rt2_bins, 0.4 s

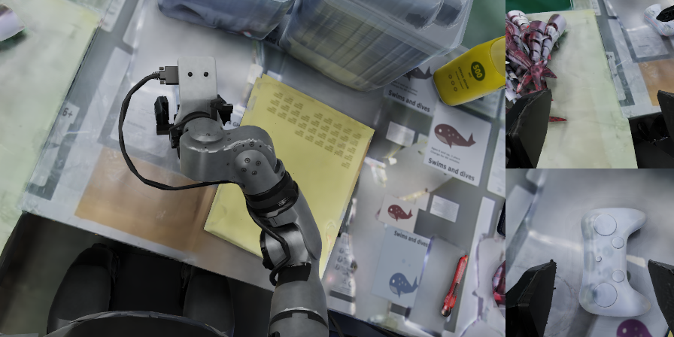R 349 -2 62, 59 14 -79, 24 -97 1, 69. L 158 280 202, 74 -32 -59, -36 -93 5, 80. Camera 142 30 704, 18 -22 -96, 14 -96 24

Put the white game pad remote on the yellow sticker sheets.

0 138 127 111 128 128 128 30 128 128 128 128 128 128 0
